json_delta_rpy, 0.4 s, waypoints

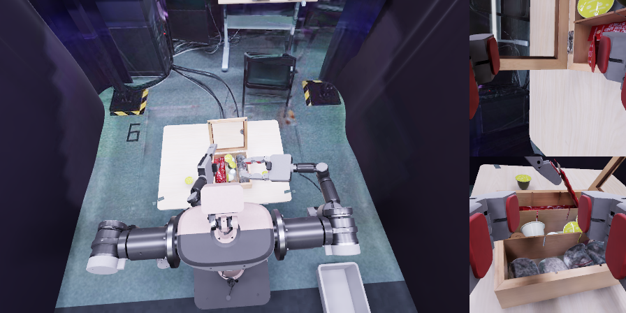R 449 -117 161, 24 89 -38, 97 -21 10, 67. L 542 48 168, 80 -22 -56, -58 -1 -82, 106. Camera -159 -17 1466, 47 -3 -88, -7 -100 0

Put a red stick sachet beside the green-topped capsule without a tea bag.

{"right": {"position": {"x": 5.0, "y": -0.3, "z": 3.8}, "rotation": {"roll": 0.1, "pitch": -0.3, "yaw": -0.4}, "grip": 0.65}, "left": {"position": {"x": 16.7, "y": -1.2, "z": -0.4}, "rotation": {"roll": -0.5, "pitch": 3.0, "yaw": -0.7}}}
